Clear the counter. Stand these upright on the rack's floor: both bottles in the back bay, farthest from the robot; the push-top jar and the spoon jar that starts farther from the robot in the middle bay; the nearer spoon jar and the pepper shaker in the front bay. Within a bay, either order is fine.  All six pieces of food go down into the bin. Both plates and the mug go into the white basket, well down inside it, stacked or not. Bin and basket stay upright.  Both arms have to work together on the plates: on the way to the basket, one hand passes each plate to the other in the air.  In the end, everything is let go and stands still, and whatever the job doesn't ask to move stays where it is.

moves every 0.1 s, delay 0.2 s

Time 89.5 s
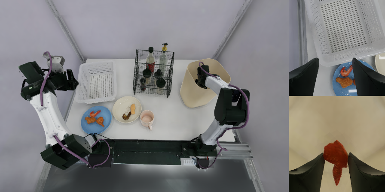C559 R586700372517594530587500450039 L399638360509556582599499490056

hold
hold
hold
hold
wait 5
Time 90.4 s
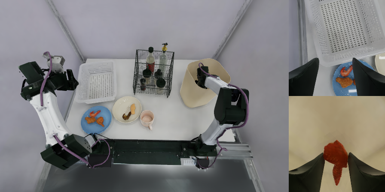C559 R586701371517594528586500450039 L399638360509556582599499490056

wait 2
R500498501500500500514
R500498501500500500513
R500498501500500500513
R500498502
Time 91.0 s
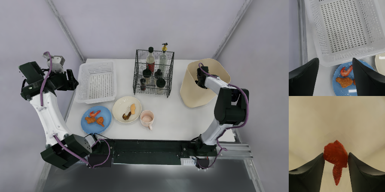C559 R586701370517595528586500450044 L399638360509556582599499490056

R500498503
R500498503
R500498503
R504484506505500496500
